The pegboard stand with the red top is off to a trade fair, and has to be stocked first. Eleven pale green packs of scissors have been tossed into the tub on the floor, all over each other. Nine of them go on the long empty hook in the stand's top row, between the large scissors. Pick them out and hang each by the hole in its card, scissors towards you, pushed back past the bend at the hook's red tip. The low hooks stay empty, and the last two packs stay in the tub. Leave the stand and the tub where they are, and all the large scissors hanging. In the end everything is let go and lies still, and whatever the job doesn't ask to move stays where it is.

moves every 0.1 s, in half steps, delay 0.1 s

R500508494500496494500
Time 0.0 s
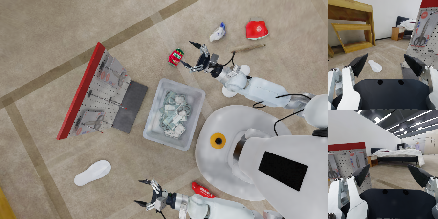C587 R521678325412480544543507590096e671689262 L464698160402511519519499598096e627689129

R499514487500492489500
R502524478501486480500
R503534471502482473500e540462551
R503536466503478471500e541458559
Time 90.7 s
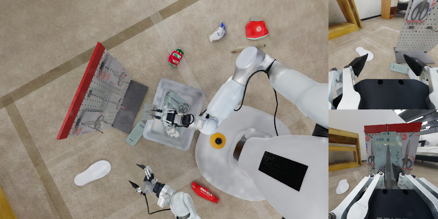C587 R482691254405479524525496597018e598677308 L455720175416542533537500593095e555646080

R468442491502520532490
R457452500502516525490
R447458507501510519490e485532441
R444470516502506510490e501528456
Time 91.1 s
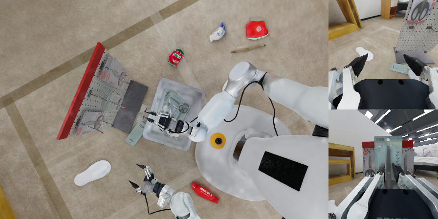C587 R472679253414461532535500594018e595685296 L455720175416542533537500593095e555646080

R455492523
R466498516
R471498510
R475500508e503510481
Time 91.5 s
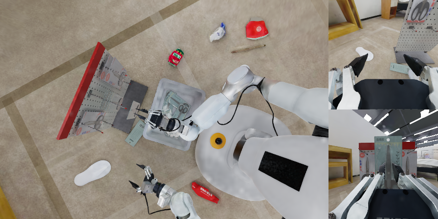C587 R465679257414461534536500593018e594687291 L455720175416542533537500593095e555646080

R484502504e510514483
R490506506
R488506503
R486504503
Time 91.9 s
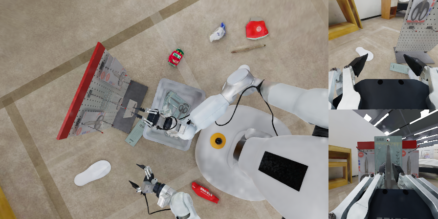C587 R463680258415461534537500593018e594688289 L455720175416542533537500593095e555646080

R486502503
R486502503
R486502502e498504490
R491500499e501506491
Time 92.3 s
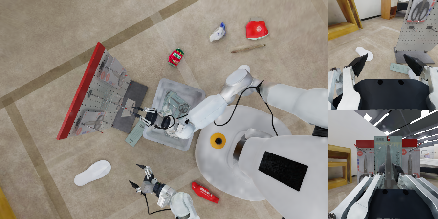C587 R461681259414461534537500593018e593688289 L455720175416542533537500593095e555646080

hold
R501502497500498500495
hold
hold
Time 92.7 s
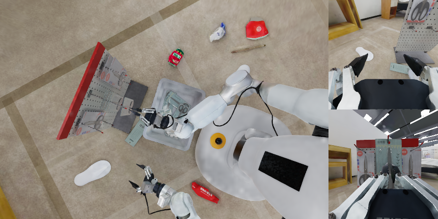C587 R460681259414460534536500593006e593689288 L455720175416542533537500593095e555646080

R500500500
hold
hold
hold
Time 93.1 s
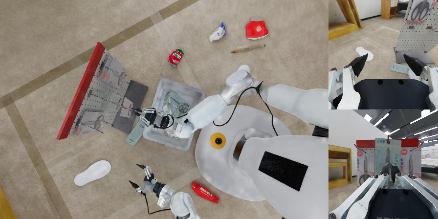C587 R460681259414460533536500593006e593689288 L455720175416542533537500593095e555646080

hold
hold
hold
R507486497499500498536
R515472494499502498536
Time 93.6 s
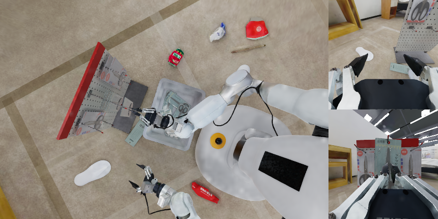C587 R461680259414461533536500593014e594688289 L455720175416542533537500593095e555646080

R509452496498502496527
R498440501497502493510
R481448508498502494500
R471462510
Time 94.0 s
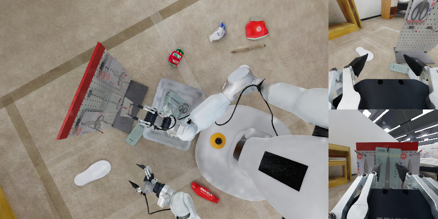C587 R461671258413466535537500593041e593687291 L455720175416542533537500593095e555646080

R465484514
R461492516
R459496517
R459498517
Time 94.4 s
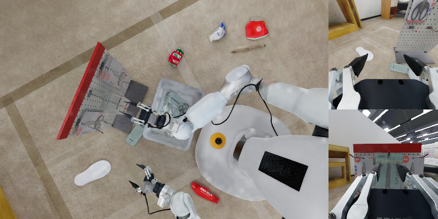C587 R454670261413466535537500593041e589686291 L455720175416542533537500593095e555646080

R463498515
R465498514
R496502502
R528504489
